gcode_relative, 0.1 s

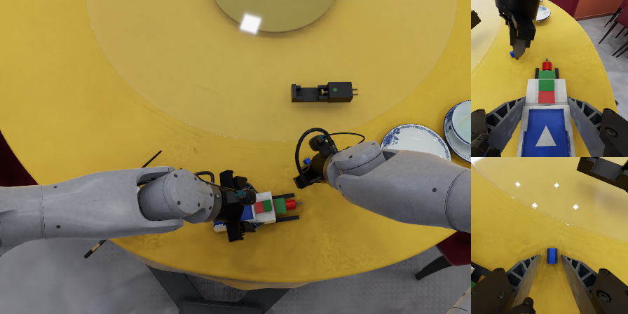R 430 -193 15, 34 24 -91, 57 -82 0, 34. L 314 -77 37, 15 -63 -76, -97 -23 0, 62. Camera 130 -48 940, 31 3 -95, 8 -100 0

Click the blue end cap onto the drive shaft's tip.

T1 G91 G1 X-0.8 Y1.2 Z-0.2 A0.1 B0.1 C0.0 S31.3
T2 G91 G1 X0.0 Y0.0 Z0.0 A0.0 B0.0 C0.0 S49.7
